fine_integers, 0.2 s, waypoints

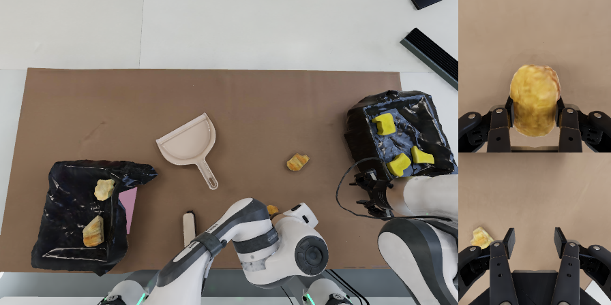R 436 -412 149, -2 -2 -100, -96 -27 2, 56. L 344 -159 44, 2 -1 -100, -16 -99 1, 42. Camera 474 6 761, 14 -2 -99, 0 -100 2
43600,-41227,14947,24847,-18799,-100,5577,34363,-15883,4445,31196,-2536,289,4243

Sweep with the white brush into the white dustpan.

38577,-32464,14863,27042,-15997,28,5582,33156,-4970,8306,31396,-1881,-107,206
